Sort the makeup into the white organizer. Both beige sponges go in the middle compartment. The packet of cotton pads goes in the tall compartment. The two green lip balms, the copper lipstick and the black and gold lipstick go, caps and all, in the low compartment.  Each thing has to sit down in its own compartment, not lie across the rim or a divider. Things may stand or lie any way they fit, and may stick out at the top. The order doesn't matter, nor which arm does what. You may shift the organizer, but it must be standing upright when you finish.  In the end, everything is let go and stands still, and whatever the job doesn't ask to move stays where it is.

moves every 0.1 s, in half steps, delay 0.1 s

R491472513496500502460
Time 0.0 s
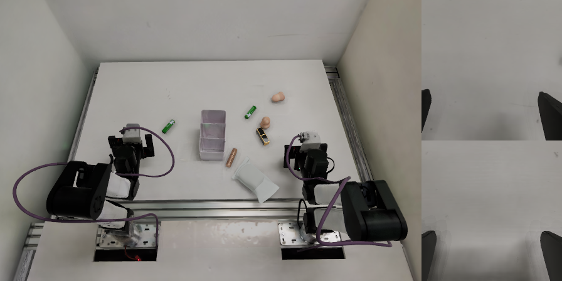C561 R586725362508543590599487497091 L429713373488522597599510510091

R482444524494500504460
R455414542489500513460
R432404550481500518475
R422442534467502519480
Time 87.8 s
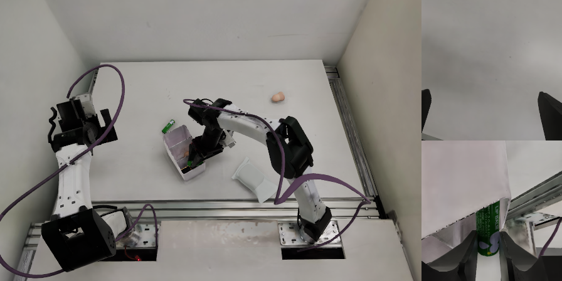C561 R484713345472593476553495416018 L405688360477573565595502531091

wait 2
R500502500500500500514
R500502500500500500508
R500502500500500500507
hold
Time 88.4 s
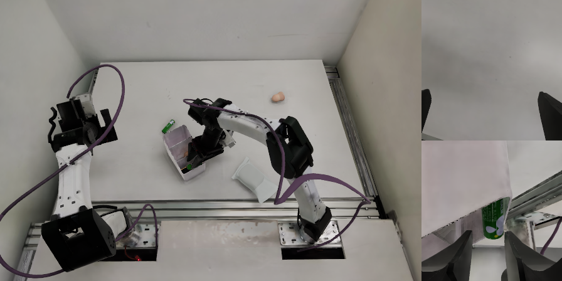C561 R484713345472593476553495416027 L405688360477573565595502531091

hold
hold
hold
hold
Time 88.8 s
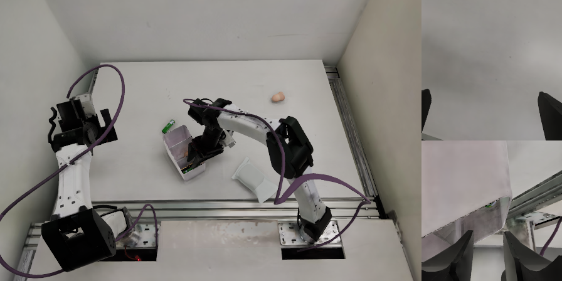C561 R484713345472593476553495416025 L405688360477573565595502531091

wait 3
R500480500
R500456500
R504432506508500495500
R511420509517500491500
R525436512519500486538
R535456515519500484538
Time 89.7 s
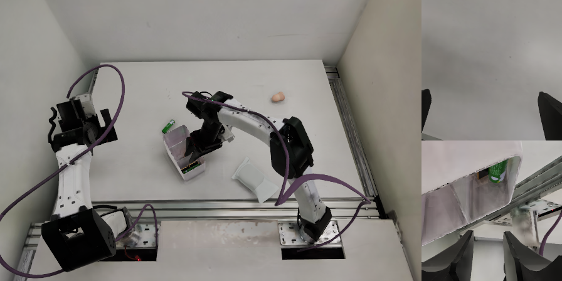C561 R483704347470593480553498415030 L405688360477573565595502531091

R553476530524498480527
R566490551530498476500
R558496548526498480500
R565496559530498480500
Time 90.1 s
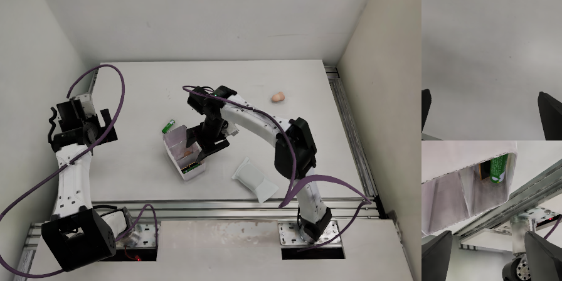C561 R487701350477596487554502416063 L405688360477573565595502531091

R570496567534498477500
R572498568536496475500
R580502574538496471500
R584508578538496469500
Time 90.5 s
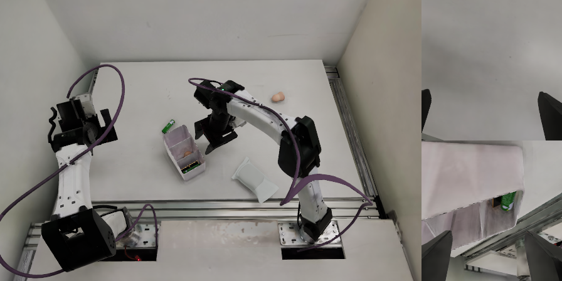C561 R495701358484599499554508416063 L405688360477573565595502531091

R584510576535496467500
R584512578537498465500
R583510582537498465500
R581508580537498465500
